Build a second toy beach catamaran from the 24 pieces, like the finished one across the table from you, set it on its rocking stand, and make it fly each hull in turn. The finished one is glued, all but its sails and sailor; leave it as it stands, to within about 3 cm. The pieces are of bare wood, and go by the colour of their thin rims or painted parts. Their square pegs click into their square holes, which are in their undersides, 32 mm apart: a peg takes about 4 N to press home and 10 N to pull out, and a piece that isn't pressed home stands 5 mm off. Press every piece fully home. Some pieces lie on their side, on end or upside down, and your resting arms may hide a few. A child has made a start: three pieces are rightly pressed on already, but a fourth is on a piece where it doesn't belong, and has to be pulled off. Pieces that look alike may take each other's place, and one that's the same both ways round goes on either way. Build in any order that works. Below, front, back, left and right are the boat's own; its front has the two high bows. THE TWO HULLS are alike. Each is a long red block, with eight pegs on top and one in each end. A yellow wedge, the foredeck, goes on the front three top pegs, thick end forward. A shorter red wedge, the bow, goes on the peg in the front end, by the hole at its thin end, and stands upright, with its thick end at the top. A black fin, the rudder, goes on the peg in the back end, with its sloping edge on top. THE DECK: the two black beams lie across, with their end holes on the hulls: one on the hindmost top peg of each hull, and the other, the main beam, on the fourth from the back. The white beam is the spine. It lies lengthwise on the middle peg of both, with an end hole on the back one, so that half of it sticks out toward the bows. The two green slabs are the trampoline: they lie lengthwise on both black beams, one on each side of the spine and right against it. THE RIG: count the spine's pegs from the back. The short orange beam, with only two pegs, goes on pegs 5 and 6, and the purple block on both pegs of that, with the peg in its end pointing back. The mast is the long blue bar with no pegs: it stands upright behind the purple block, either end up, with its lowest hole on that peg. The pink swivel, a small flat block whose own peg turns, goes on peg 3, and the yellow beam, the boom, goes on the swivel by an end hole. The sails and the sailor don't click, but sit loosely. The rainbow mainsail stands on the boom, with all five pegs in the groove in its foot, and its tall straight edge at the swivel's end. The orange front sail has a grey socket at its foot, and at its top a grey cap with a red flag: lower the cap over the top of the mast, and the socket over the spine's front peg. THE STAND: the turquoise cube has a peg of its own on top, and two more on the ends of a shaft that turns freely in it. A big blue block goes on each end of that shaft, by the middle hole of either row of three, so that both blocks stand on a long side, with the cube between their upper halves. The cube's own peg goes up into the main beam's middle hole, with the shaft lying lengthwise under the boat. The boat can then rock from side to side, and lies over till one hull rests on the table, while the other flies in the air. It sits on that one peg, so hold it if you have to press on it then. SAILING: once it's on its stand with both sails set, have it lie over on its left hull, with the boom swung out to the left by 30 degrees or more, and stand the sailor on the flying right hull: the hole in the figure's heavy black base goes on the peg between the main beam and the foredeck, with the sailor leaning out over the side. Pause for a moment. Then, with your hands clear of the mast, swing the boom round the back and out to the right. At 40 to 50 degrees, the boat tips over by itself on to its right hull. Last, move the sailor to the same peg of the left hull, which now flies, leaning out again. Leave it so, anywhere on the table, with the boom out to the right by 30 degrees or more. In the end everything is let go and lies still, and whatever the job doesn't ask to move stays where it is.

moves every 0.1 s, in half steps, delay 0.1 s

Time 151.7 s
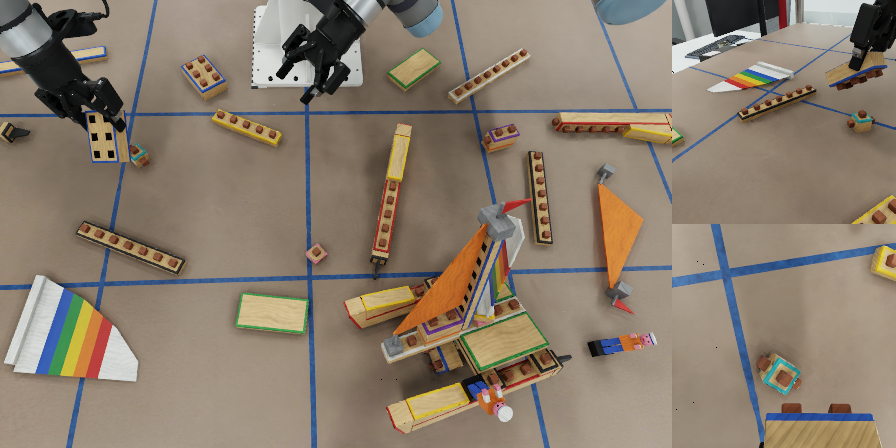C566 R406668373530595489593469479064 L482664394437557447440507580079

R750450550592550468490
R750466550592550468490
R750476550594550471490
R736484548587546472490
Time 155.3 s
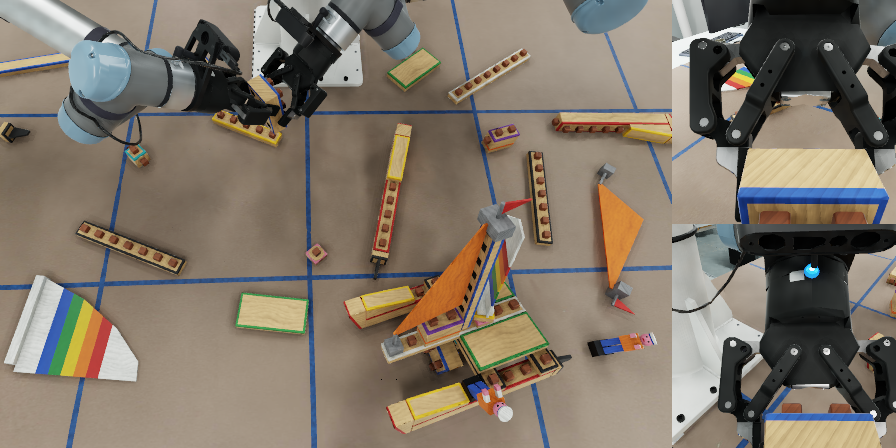C566 R474662387563565541560492420064 L471671385437557447440507580079

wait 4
L500500500500500502460
L500500500500500502460
L500500500500500502460
hold
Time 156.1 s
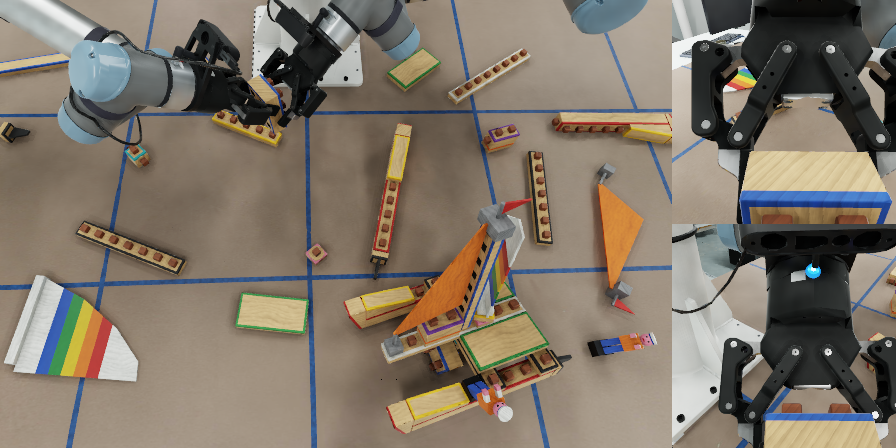C566 R474662387563565541560492420064 L471671385436556447440507580066

L500502500500500500460
L500502500500500500460
L500502500500500500460
L500502500500500500460
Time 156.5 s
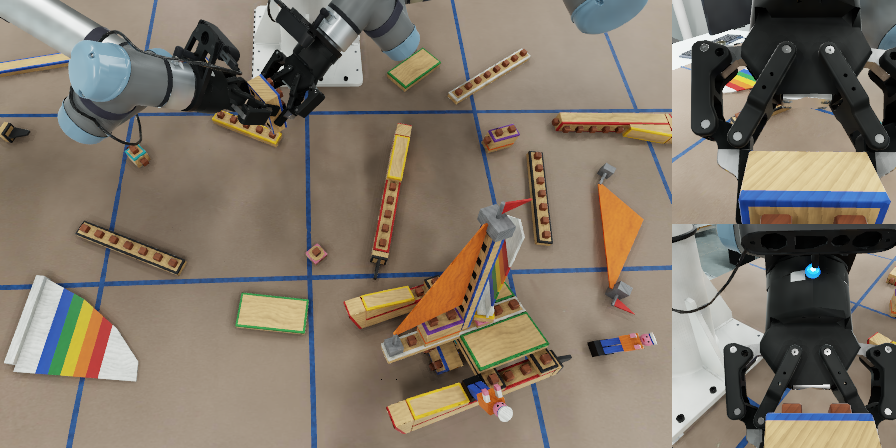C566 R474662387563565541560492420064 L471671385436556447440507580064

hold
hold
R500498500500500500517
R500498500500500500517
R500498500500500500517
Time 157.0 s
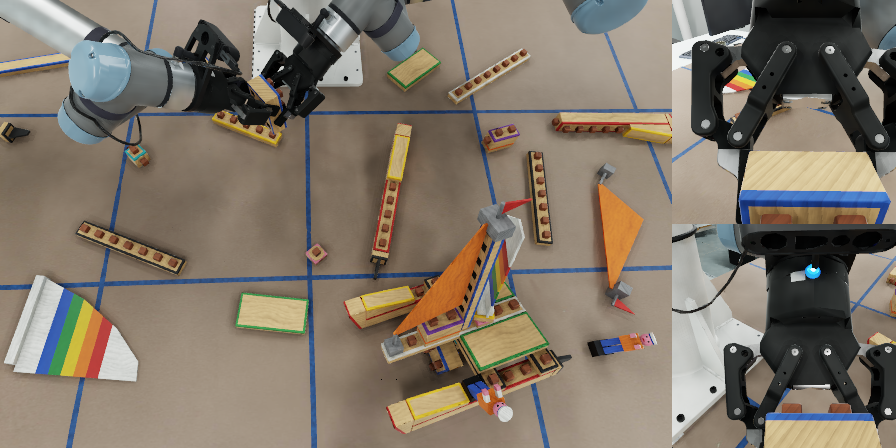C566 R474662387563565541560492420065 L471671385436556447440507580064

R500500500500500500517
R490488492500500500515
R479478485
R459468478494498500500
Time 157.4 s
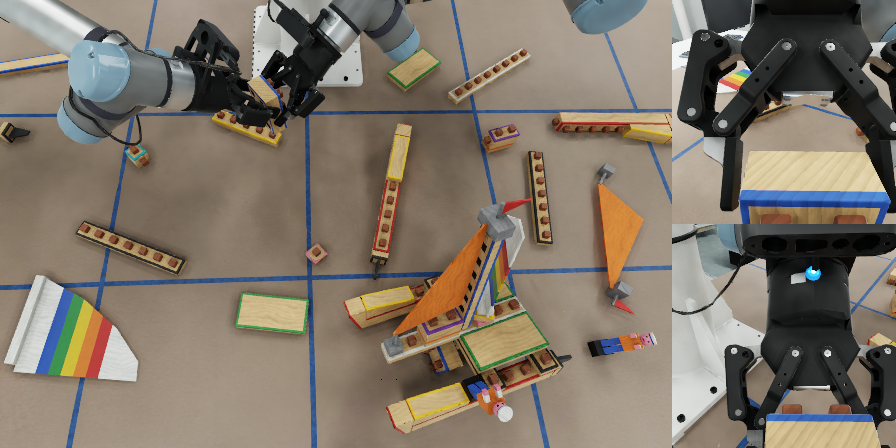C566 R473661386563565542560492421081 L471671385436556447440507580064

R439464471490496502500
R419484478472486503500
R403508487456476506500
R382538500429458509500
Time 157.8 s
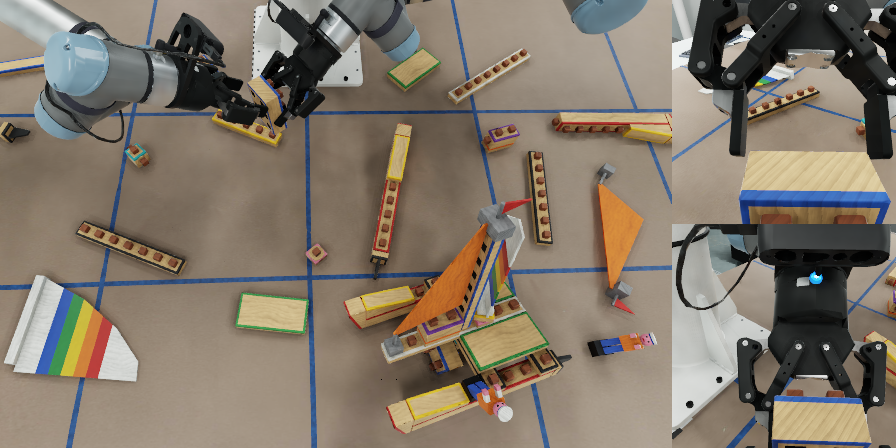C566 R466658384562568539563487423081 L471671385436556447440507580064

R365564509411444512500
R357576517399426513500
R353580523393412515500
R359576523395400515500
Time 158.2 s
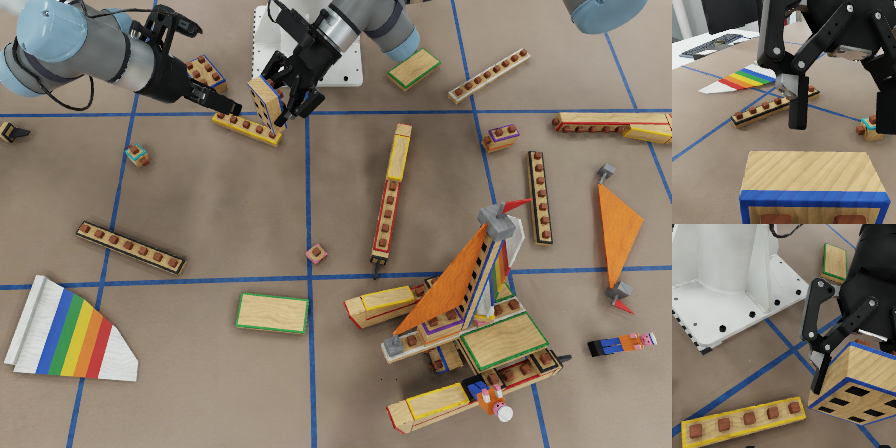C566 R451665385552582524579465450081 L471671385436556447440507580064

R365568521397392517500
R377560520403384517500
R387552516409380518500
R397544515415376518500
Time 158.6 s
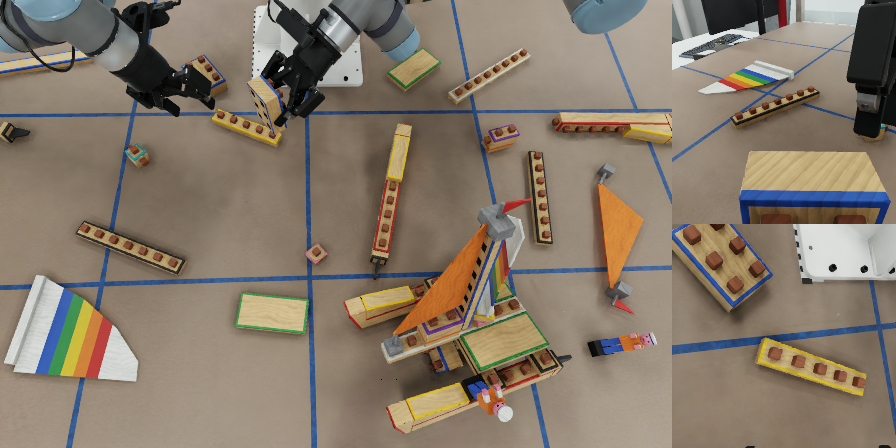C566 R434674387538592504591462514081 L471671385436556447440507580064

R407538511421372520500
R417532510427370520500
R426526506431366521500
R432522503435364521500
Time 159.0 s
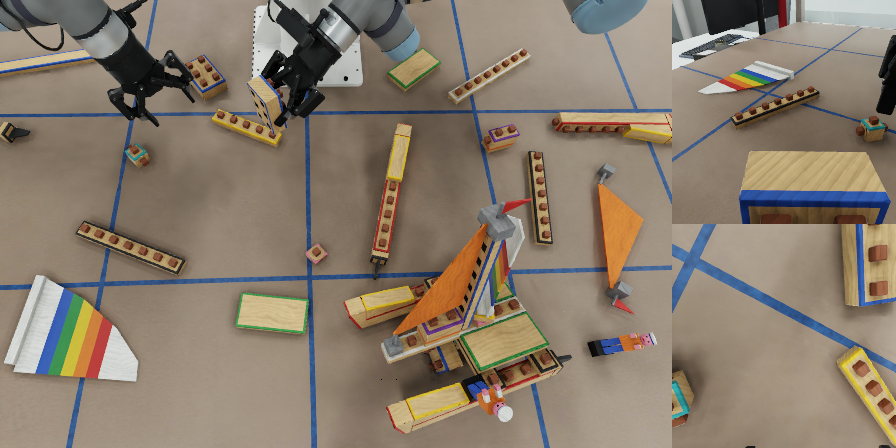C566 R424678388531595493570482569081 L471671385436556447440507580064

R438518501439362521500
R444516497443360521500
R448514495445360523500
R452512492449360524500
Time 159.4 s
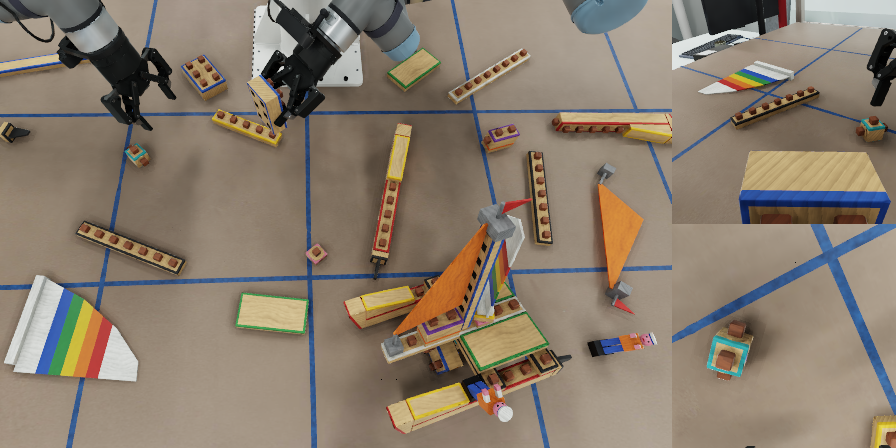C566 R418680388529595487527505596081 L471671385436556447440507580064

R454512490449358524500
R457512486453358524500
R459514484453358526500
R459514480455358526500
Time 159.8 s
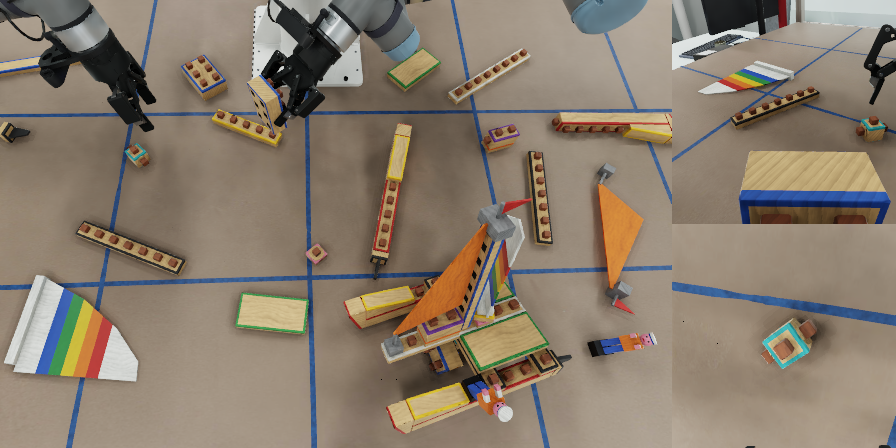C566 R412681387529594484461527588081 L471671385436556447440507580064

R461512478455358526500
R461514476457358528500
R461514476457356528500
R461516476459356528500
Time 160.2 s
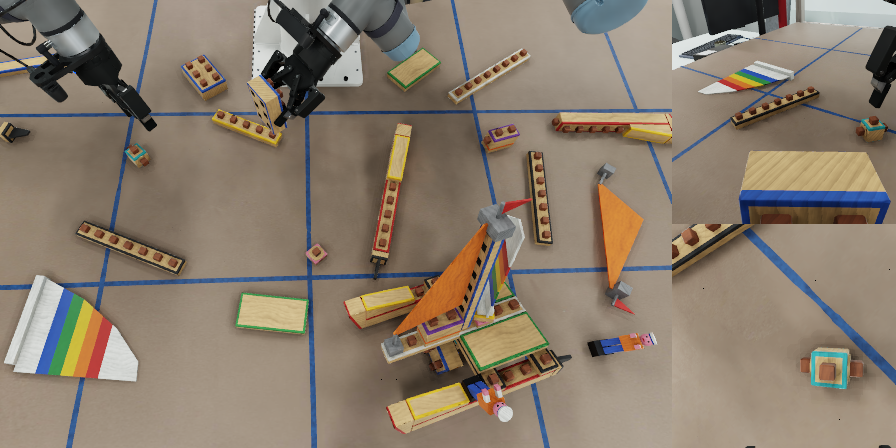C566 R409682384528594483420533551081 L471671385436556447440507580064

R461516474458356530500
R459516476460358530500
R459518478460360532500
R459516484464368532500
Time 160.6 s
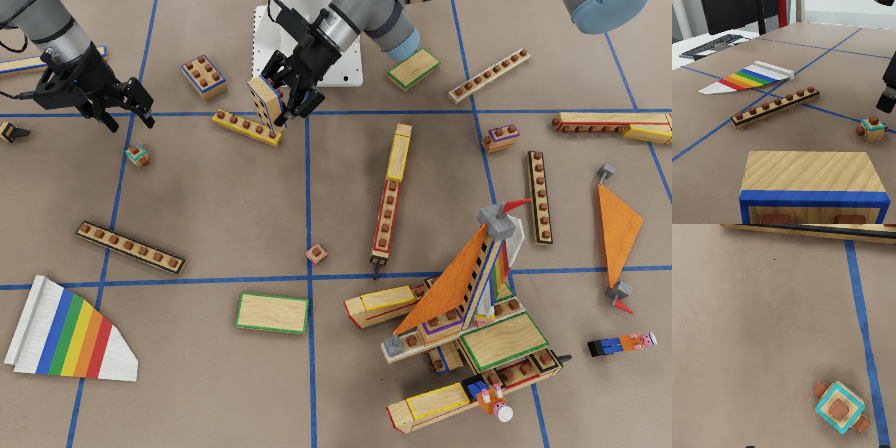C566 R404684382527595483404525491081 L471671385436556447440507580064

R461516488466378532500
R462514496472396531500
R466512500477412529500
R472510503483434523500
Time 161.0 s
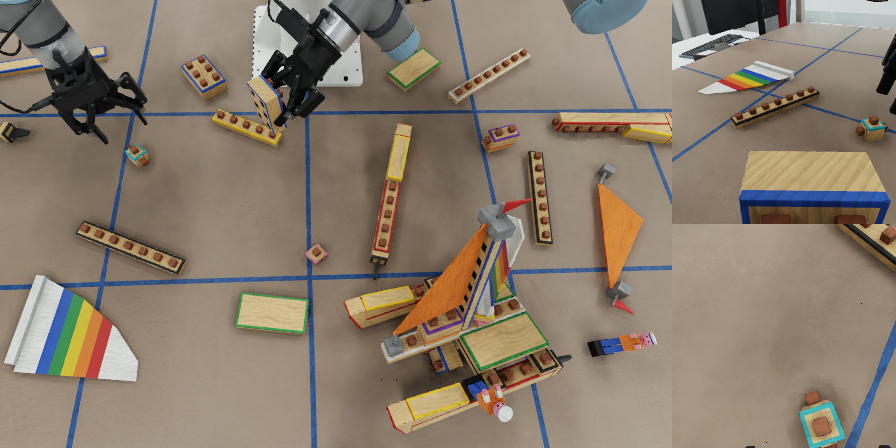C566 R400685380522596482420507440081 L471671385436556447440507580064

R480506505487450517500
R486506505491468512500
R490504504496482508500
R492504504498490504500
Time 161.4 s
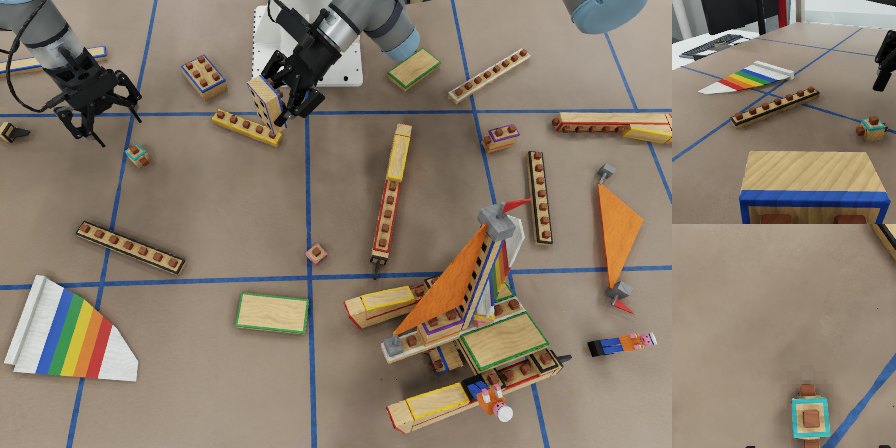C566 R398686381520596482431500428081 L471671385436556447440507580064

R494502502
R496502502
hold
hold
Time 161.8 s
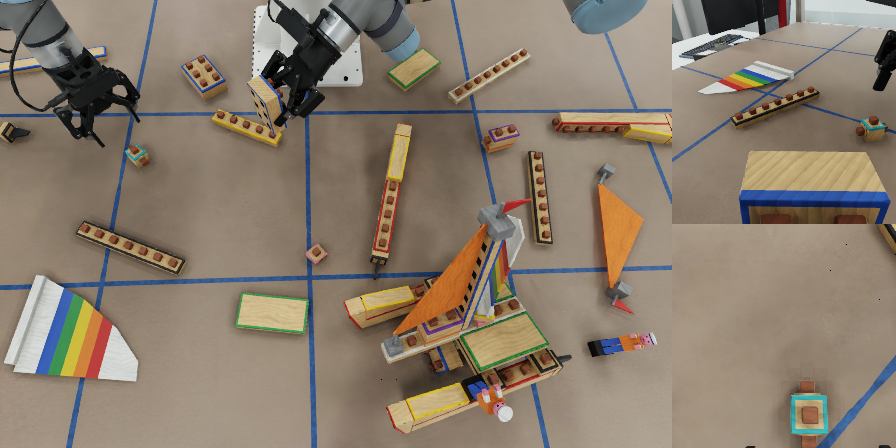C566 R397686381519596482432500427081 L471671385436556447440507580064

hold
hold
hold
R504512494500502500471
R510522491500502500471
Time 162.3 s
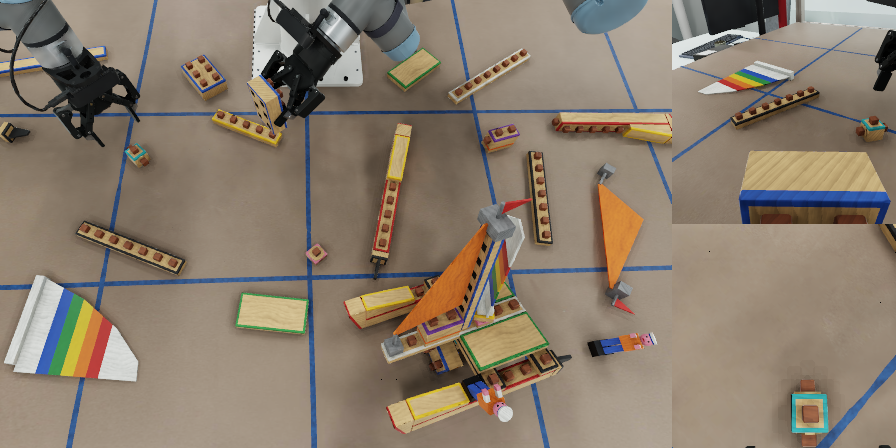C566 R397686381519596482432500427081 L471671385436556447440507580064

R517542483500500500471
R525556477
R525566477500500500486
R525570479
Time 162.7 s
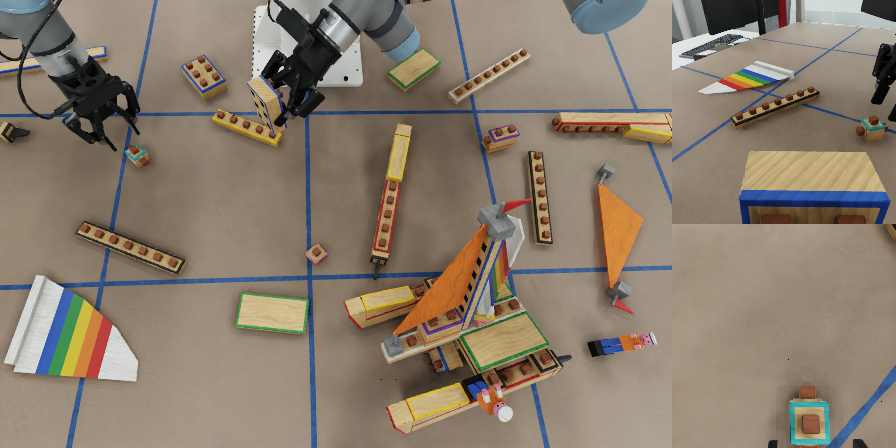C566 R399691379519596482432500427053 L471671385436556447440507580064

R521562483
R517552487
R512536493
R508522494
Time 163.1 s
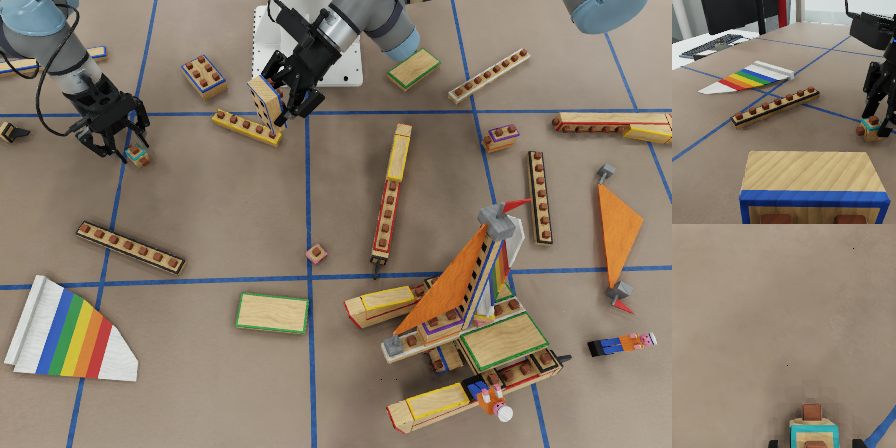C566 R401699377519597482432500427053 L471671385436556447440507580064

R506512496
R504504498
R504502498
hold
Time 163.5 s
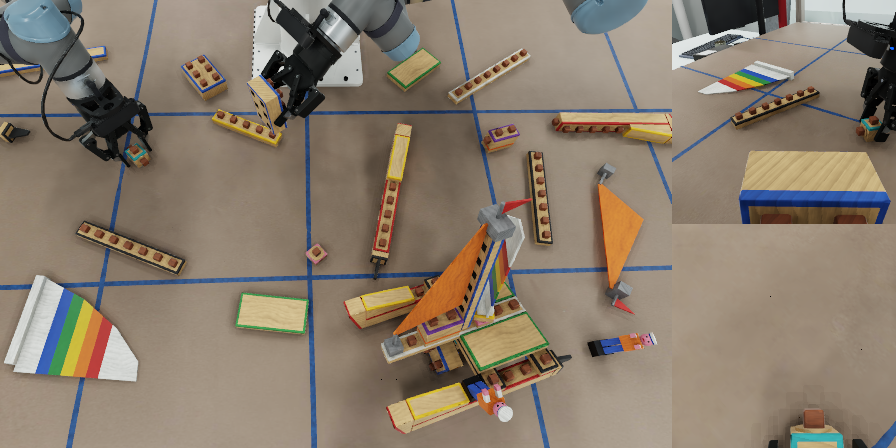C566 R402700377519597482432500427053 L471671385436556447440507580064

hold
hold
hold
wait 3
R498500500500500500460 L508502496508504498490
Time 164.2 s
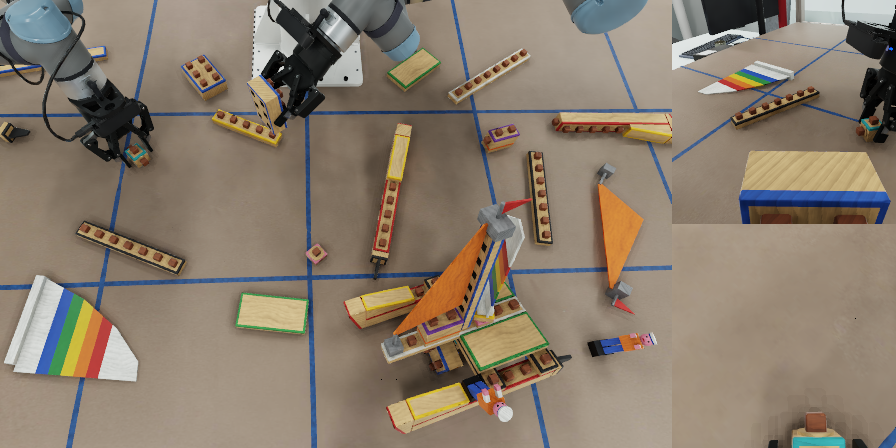C566 R402700377519596482432500427053 L471671385436556447440507580064

R498500500500500500460 L514504495514508497490
R498500500500500500460 L516504491522512497490
L517502487526512497490
R498500500500500500462 L509502486530512501490
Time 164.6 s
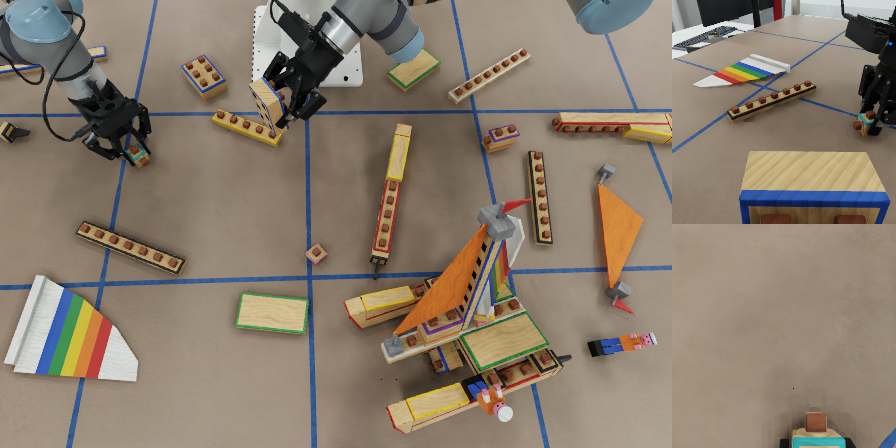C566 R402700377519596482432500427032 L472672385435560453443502582064

R498500500500500500469 L501500486532512504490
R498484500500500500469 L489498487534510508490
R498468500500500500469 L481498487533508512490
R516450501490490498490 L471498489535506514490
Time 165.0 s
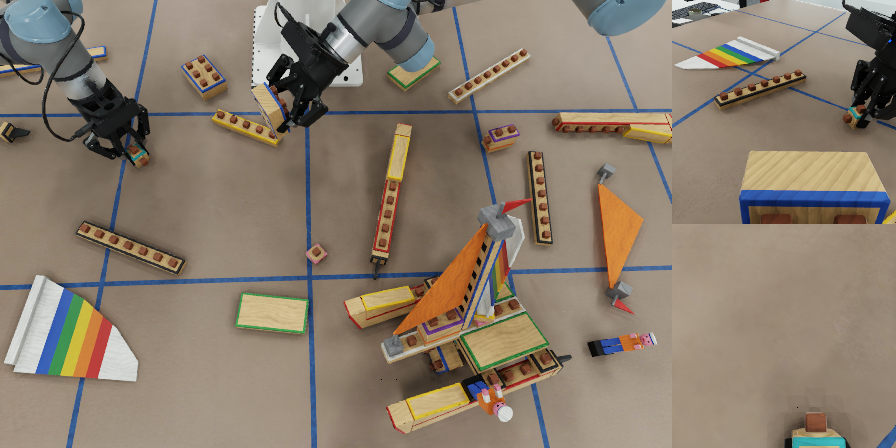C566 R402699377519596482432500427032 L472672383432565465447490584064

R532438502478480495490 L462498490535506516490
R564434503456460490490 L458496492537506516490
R592434507437442487490 L454498494537506518490
R618434508417424482490 L454498496537506516490
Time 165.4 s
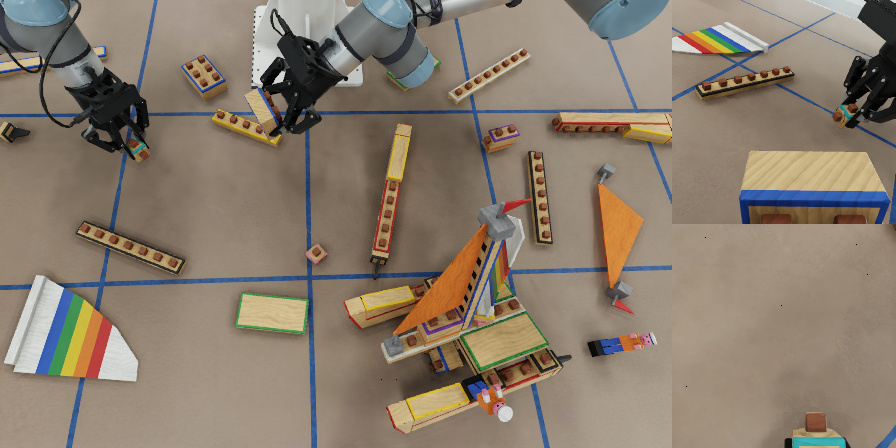C566 R406693377524593473440492420032 L468673382427565476450474583064

R636434511405412479490 L456500498537506514490
R640434511403412479490 L460502500538506510490
R634440513405414479490 L462502504540508508490
R625444514417428482490 L468504506538508504490
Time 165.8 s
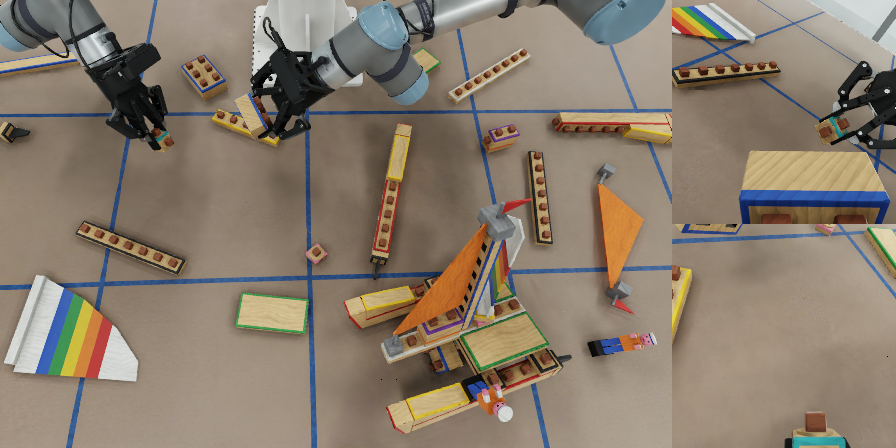C566 R424684378548573451474459413032 L462673382423563490454457578064

R615448514431440485490 L472506509538510500490
R591458513452460490490 L477510511538510496490
R574468512470474493490 L479512511538512494490
R550478508484486495490 L481514513536512492490
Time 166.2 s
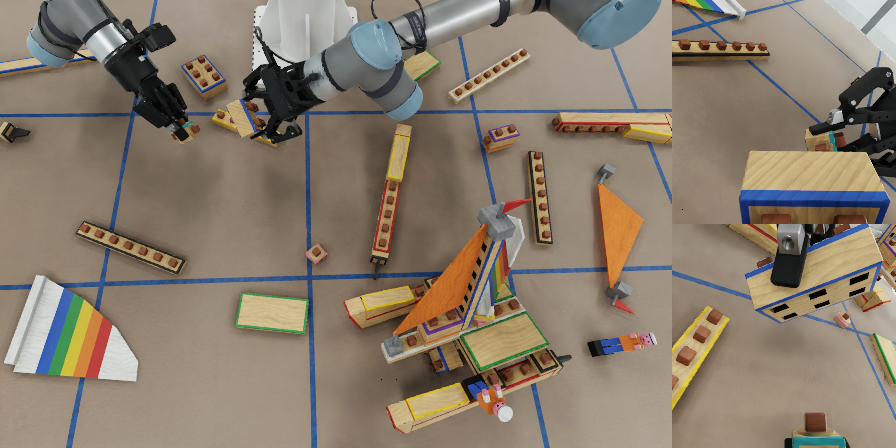C566 R435680379561559447487441420032 L459674384424564502457447573064

R532486508492494498490 L481516513537512490490
R518492505 L477518511535510490490
R510496502 L471518511533510490490
R508498502 L464518506528506493490
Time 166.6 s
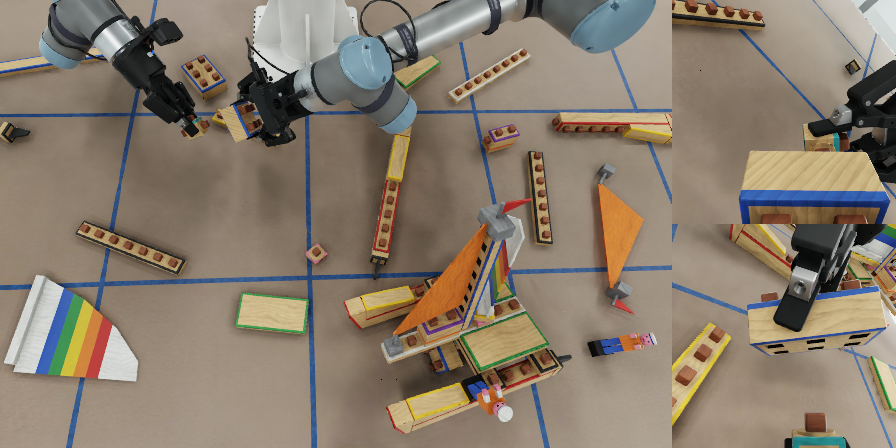C566 R438678379563557447489439422032 L457677385427566515458438566064

R506498502 L456516504524504495490
R506498502 L456512500518502499490
R504498500 L458508498514502501490
L468504498508502502490
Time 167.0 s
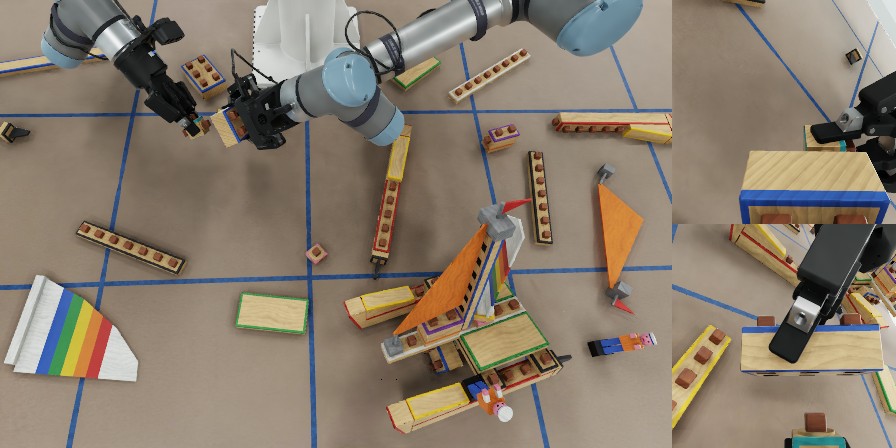C566 R439678380563556447489439422032 L452679386428566523458433561064

L480502497
L488498497
L494498498
L496496498
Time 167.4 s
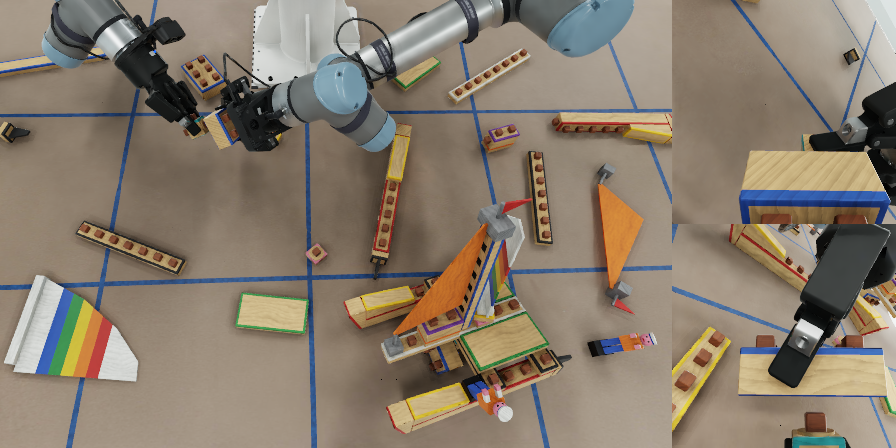C566 R439678380563556447489439422032 L450680386428565525459431560064

L498496498
L498496498
hold
hold
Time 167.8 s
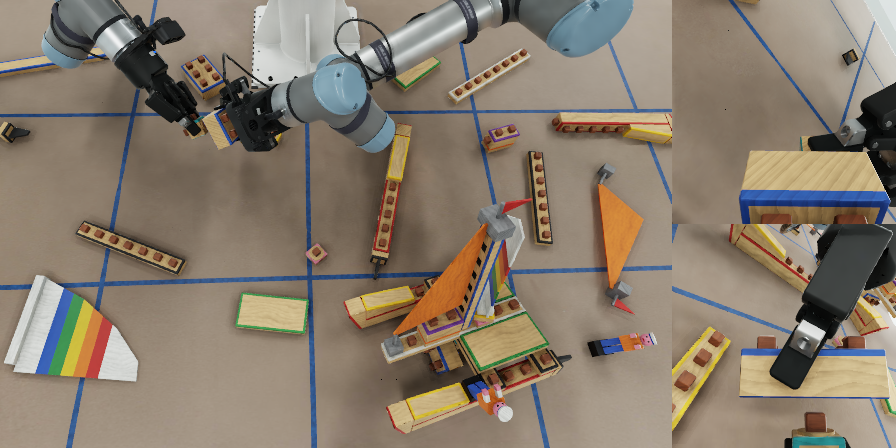C566 R439678380563556447489439422032 L449679386428565525459431560064

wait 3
R500500502
R502500502
R504498502
R506498502
R508496502
R510496502
R510496502
R510496502500502498490
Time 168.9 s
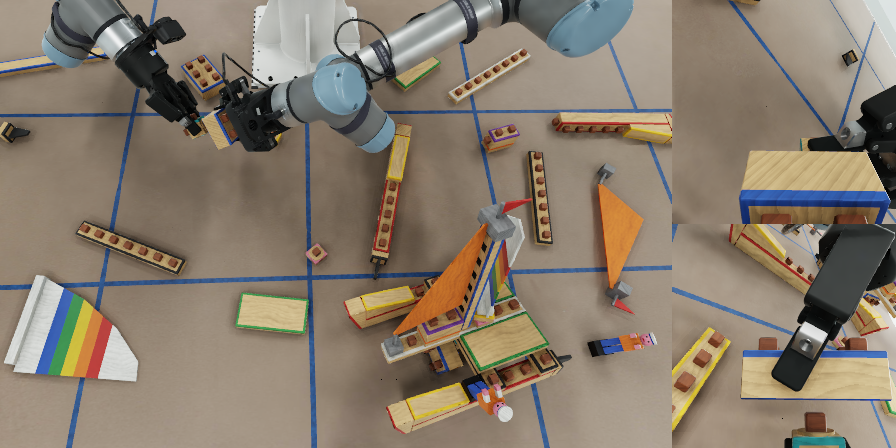C566 R439678380563556447489439422032 L449679386428565525459431560064

R510496502
R510496502
R510496502
R510496502
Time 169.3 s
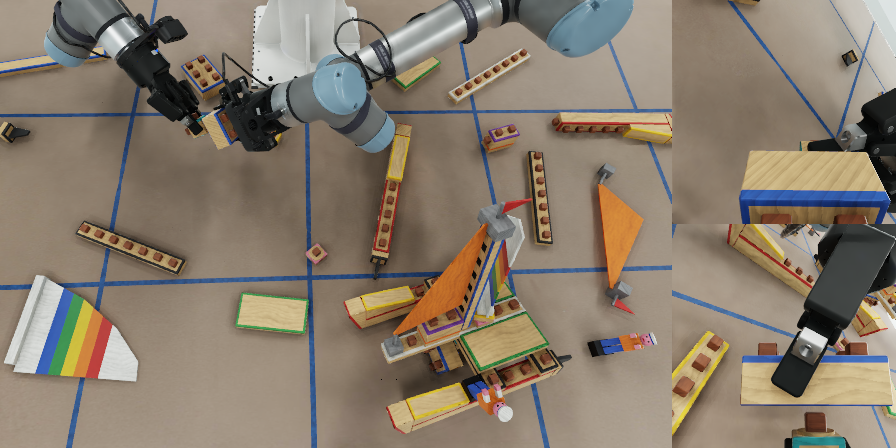C566 R440677380563556446488439422032 L449679386428565525459431560064

R510496502
R508496502
R508496502
R508496502
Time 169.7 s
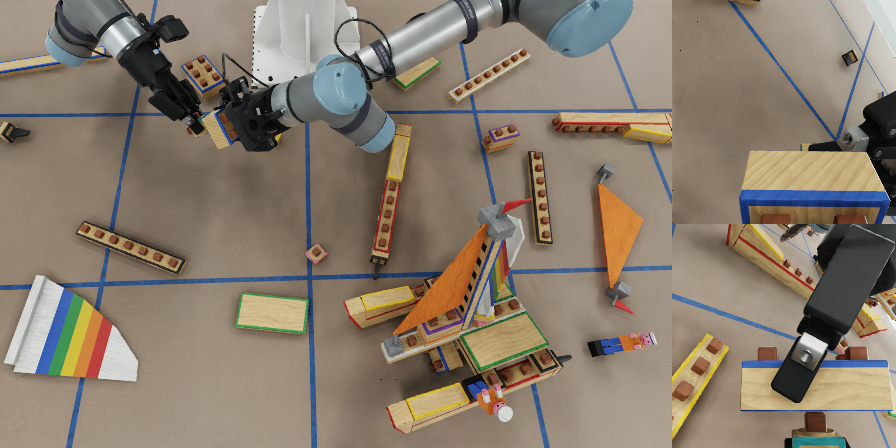C566 R441677380563556446488439422032 L449679386428565525459431560064

R510496502
R510496502
R510496502
R510496502
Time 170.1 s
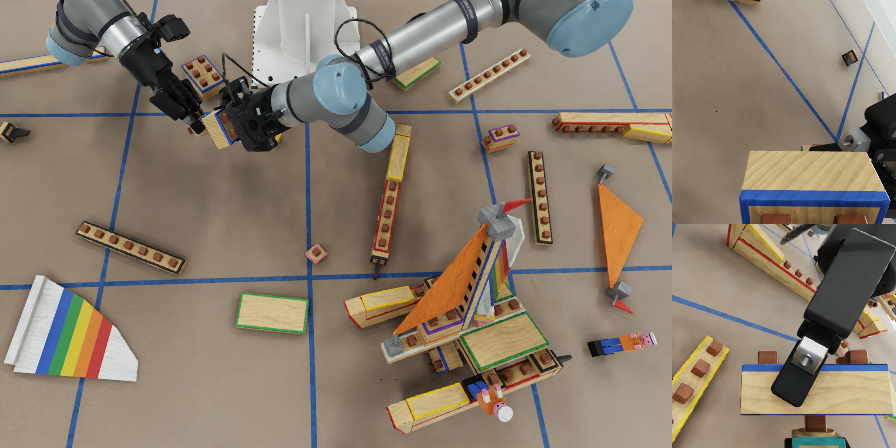C566 R441677380563556446488439422032 L449679386428565525459431560064

R512494503
R512494503
R512494503
R510496502
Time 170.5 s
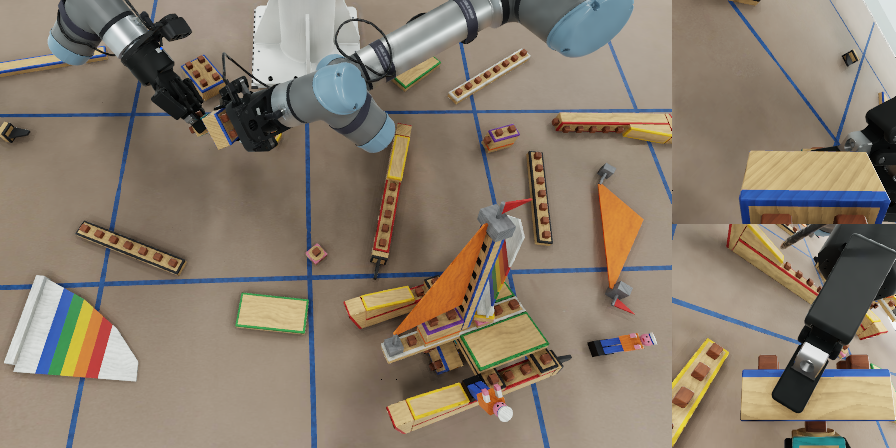C566 R442676380563556446488439422032 L449679386428565525459431560064

R510496502
R510496502
R512494503
R512494503
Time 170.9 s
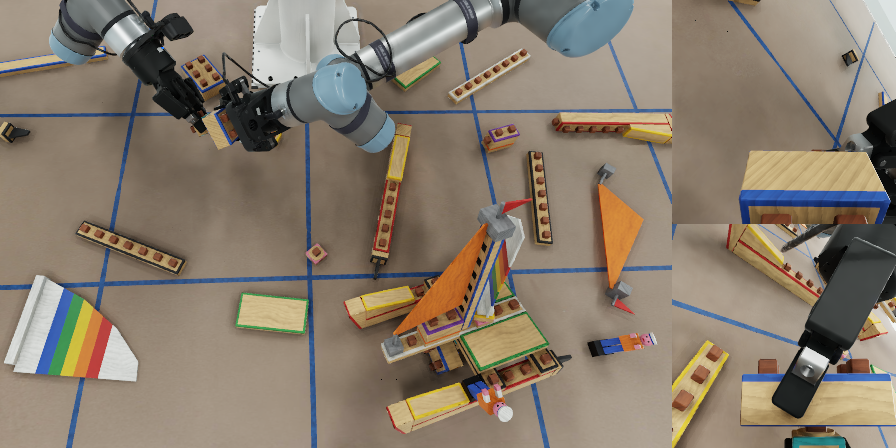C566 R443676380563556446488439422032 L449679386428565525459431560064

R512494503
R512494503
R512494503
R512494503
